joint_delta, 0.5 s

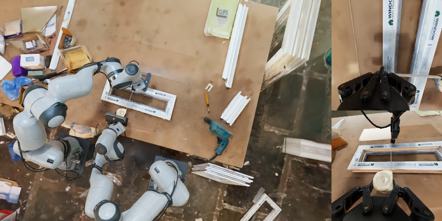R joints 143 56 -59 -145 62 172 39, 300 51 59, 63 2 -78, -6 -100 -7, 62. L joints -10 38 -27 -104 27 134 41, 531 -3 54, 0 6 -100, -100 5 0, 2. Camera 254 -266 1436, 10 2 -99, 22 -97 1

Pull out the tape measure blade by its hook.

R502502501498503501501461 L498503500506500500501498
